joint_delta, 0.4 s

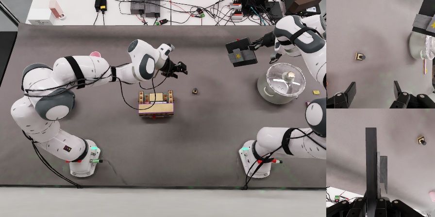R joints -13 -11 11 -132 45 131 110, 550 -443 313, 29 51 -81, -68 70 19, 15. L joints -26 14 -28 -116 -49 157 -9, 395 -65 265, 1 -68 -73, -3 -73 68, 69. Camera -154 26 1214, 34 1 -94, 1 -100 -1

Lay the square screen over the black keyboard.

R525492531497518480608485 L503511491512479505517499
